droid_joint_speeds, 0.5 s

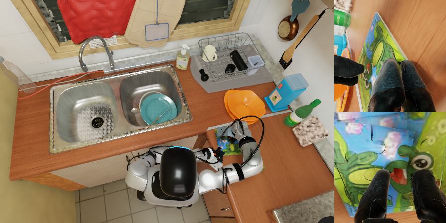R joints -96 -86 114 8 19 7 65, 266 -302 27, 3 0 -100, 100 1 3, 23. L joints -56 -17 -79 21 17 25 -13, 186 -262 13, 22 -88 -43, -47 29 -83, 0. Camera -118 26 1010, 47 2 -88, 7 -100 2

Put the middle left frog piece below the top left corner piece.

[0.02, 0.01, 0.01, -0.01, 0.08, 0.20, -0.01, 0.72, 0.00, 0.00, 0.00, 0.00, 0.00, 0.00, 0.00, 1.00]
